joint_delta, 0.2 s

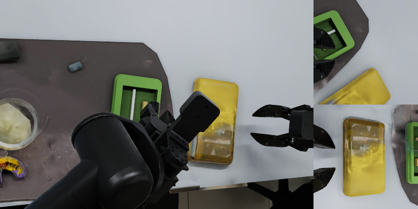R joints 21 -54 9 -120 15 27 62, 270 -270 62, 4 37 -93, 99 -10 0, 36. L joints -8 17 -43 -119 61 75 53, 296 -30 76, 40 -26 -88, -59 -81 -3, 20. Camera 284 191 858, 4 -27 -96, 0 -96 27

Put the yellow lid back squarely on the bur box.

R500500500500500500500501 L430520453512498535426508
